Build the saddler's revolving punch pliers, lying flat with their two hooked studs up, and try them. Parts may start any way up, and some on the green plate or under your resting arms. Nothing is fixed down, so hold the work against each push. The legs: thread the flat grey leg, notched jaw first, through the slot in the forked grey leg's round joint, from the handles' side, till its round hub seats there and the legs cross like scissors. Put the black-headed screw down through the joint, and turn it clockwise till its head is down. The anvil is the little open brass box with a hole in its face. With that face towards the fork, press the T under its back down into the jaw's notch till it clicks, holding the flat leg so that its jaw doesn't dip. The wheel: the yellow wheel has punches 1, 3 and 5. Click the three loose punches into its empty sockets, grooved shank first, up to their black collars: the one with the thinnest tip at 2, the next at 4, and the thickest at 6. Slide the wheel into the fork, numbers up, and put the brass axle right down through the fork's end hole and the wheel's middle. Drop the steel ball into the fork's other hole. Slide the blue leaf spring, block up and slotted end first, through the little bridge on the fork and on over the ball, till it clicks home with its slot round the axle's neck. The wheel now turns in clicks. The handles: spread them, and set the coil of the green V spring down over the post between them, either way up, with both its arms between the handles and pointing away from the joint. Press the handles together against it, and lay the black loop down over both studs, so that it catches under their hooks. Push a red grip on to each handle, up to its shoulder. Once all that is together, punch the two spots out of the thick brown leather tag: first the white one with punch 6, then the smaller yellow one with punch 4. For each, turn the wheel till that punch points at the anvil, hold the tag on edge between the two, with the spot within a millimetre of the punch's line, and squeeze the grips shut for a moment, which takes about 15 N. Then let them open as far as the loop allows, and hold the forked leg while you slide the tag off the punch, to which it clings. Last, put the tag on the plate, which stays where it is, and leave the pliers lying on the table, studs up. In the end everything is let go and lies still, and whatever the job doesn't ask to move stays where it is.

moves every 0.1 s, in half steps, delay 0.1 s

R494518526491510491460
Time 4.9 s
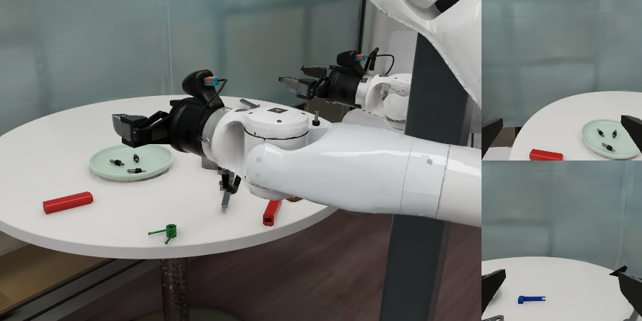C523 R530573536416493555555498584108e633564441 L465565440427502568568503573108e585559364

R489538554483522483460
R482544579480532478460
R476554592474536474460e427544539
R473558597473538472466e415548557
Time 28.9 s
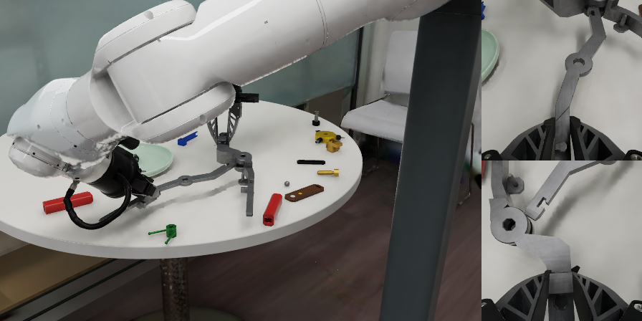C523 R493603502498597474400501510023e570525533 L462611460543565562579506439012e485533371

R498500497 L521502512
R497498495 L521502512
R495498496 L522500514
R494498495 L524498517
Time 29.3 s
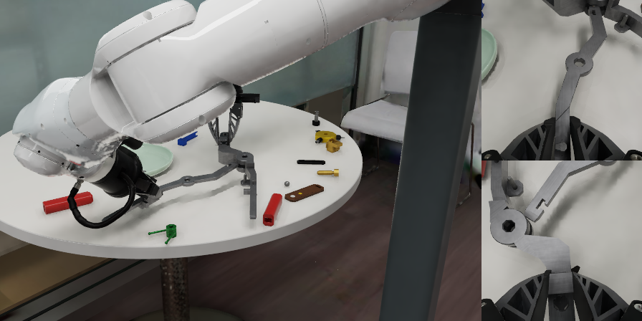C523 R493603502499597475400501510023e570525533 L463612461542566562580506440012e485533370

R494498495 L500500500500500500490
R493496493 L500500500
R494496495
R497498495 L505500504
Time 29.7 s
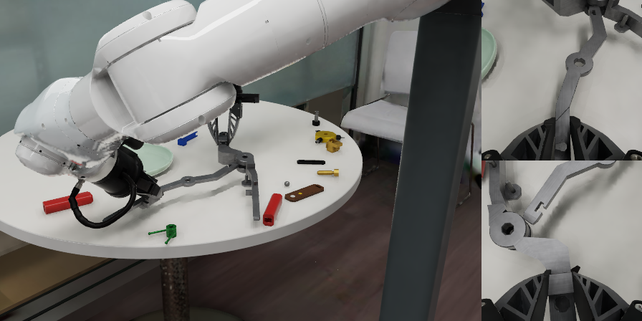C523 R493603502498597474400501510024e570525533 L463612461542566562580506440012e485533370

R497498495 L505500504
R497498495 L500500497
R498498497 L494500492
L493502490
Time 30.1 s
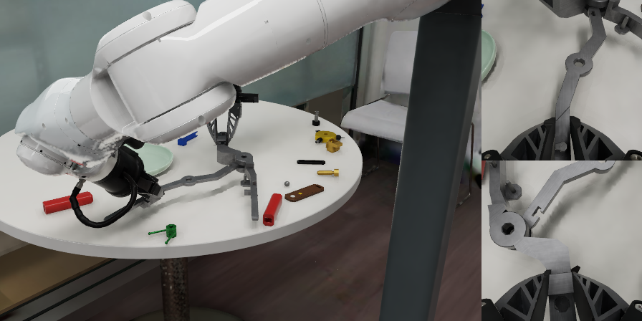C523 R493603501498596474400500510023e570525533 L463612461543566562579506440012e485533370

L490502490
L489502488502502499490
L489502488
L488502489
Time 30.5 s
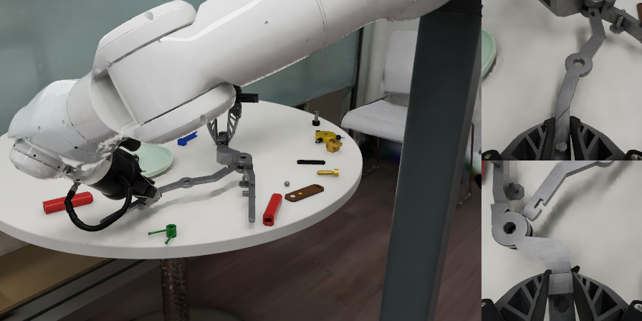C523 R493603501498596474400500510023e570525533 L462612459544565562579506439012e485533371

L489500488
L488500489
L491500494
L495500496
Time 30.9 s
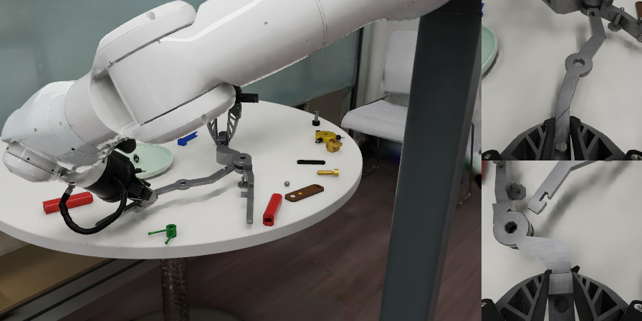C523 R493603501498596474400500510023e570525533 L461612458544565562579506439012e485533371

L498500497
L498500497
L498500497
L498500497
L498500497
L498500497
L498500497
L498500497
L498500497
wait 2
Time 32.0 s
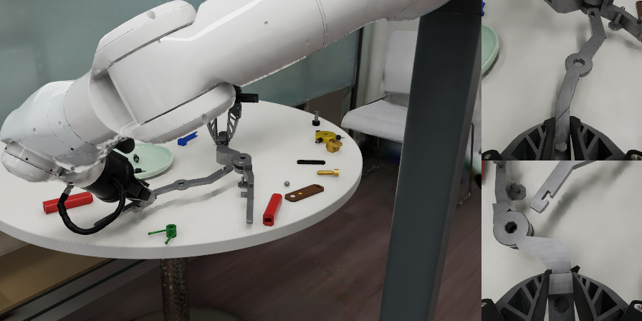C523 R493603501498596474400500510023e570525533 L460612458543565562579506439012e485533371

hold
L500506503504500499490
L502512506507500500490
L503514505504500499490
L506512505506500498490
L505512507509500499490
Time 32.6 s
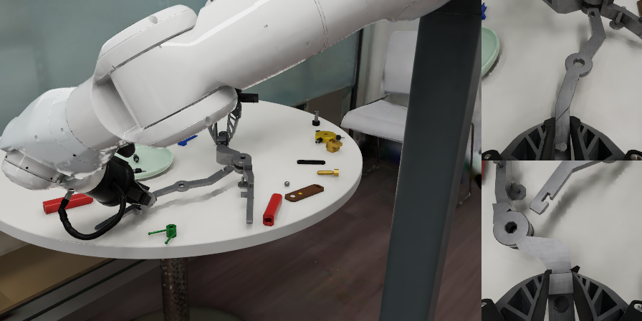C523 R493603501498596474400500510023e570525533 L461613459544562565579509439012e485535372

L503514505507498500490
L507508507
L511502509
L510500508
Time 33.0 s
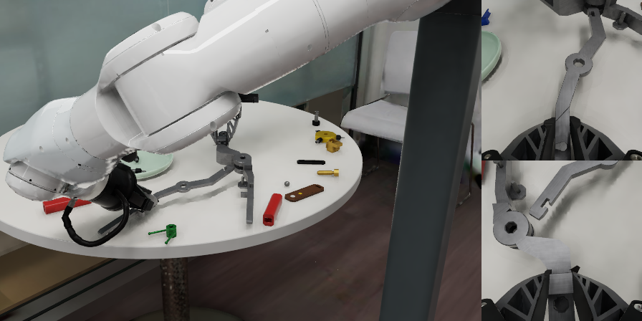C523 R493603501498596474400500510023e570525533 L462614460543559568579511440012e486536372

L509502506
L512502506
L514502510
L515502511
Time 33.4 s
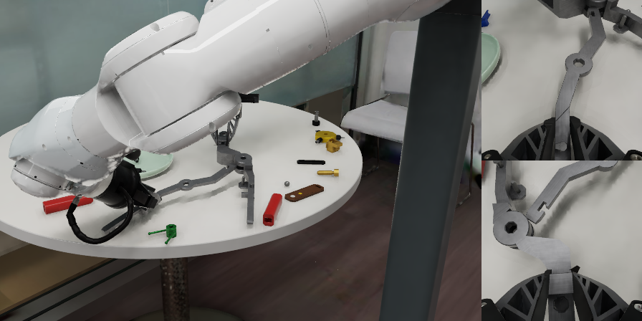C523 R493603501498597474400501510023e570525533 L462614461542560568580511441012e486536371

R498498497 L519500513
R497498495 L519500513
R495498496 L521498517
R495498496 L523496518
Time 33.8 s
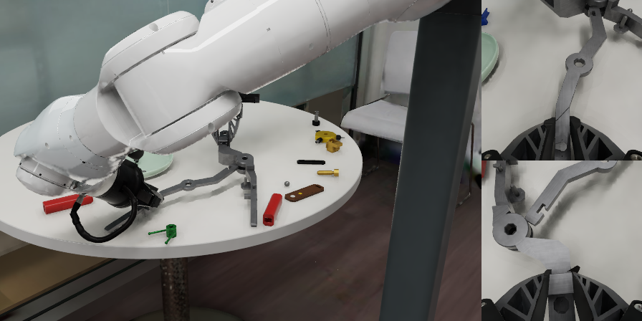C523 R493603502499597475400501510023e570525533 L463615462541561568580511441012e486535371

R494496495 L525496519
R493496493 L500500500500500500490
R491496491 L500500500
R493496493
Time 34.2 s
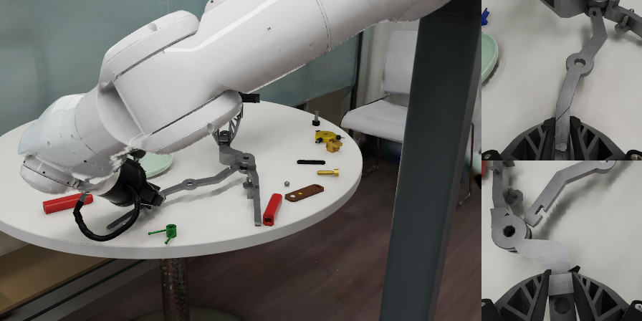C523 R493603502498597474400501510024e570525533 L464615462541561568580511441012e486535370

R498498497 L505500504
L502500503
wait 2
L497500495
L490502490
